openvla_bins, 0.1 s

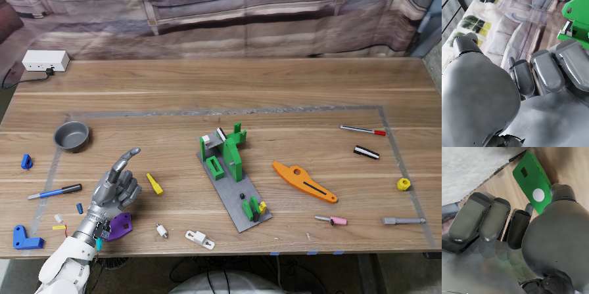R 680 72 970, 47 36 80, 30 79 -53, 36, tips -44 -139 236, -43 -189 237, -14 -141 137, 7 -140 130, 21 -146 122. L -206 31 803, 74 -57 -35, 19 -33 93, 60, tips -67 136 221, -67 208 221, -25 149 131, -6 151 126, 10 156 118. Camera 877, 0 -57 -82

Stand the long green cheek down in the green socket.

126 127 128 128 127 128 0 128 128 128 128 128 128 128 128 128 128 128 128 128 128 128 128 128 128 128 128 128 168 128 128 128 128 128 128 128 128 128 128 128 128 128 128 128
